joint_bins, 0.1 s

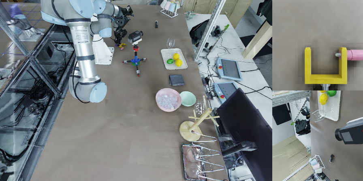R joints 24 -77 149 -66 83 145, 343 -123 487, 52 68 -52, -68 -4 -73, 32. L joints -6 -104 -115 -97 -93 -63, 169 188 15, 0 0 -100, -40 -92 0, 30. Camera 439 -1150 1009, -3 58 -82, 100 6 0

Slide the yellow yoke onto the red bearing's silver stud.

130 129 125 130 132 158 93 128 128 128 128 128 128 88
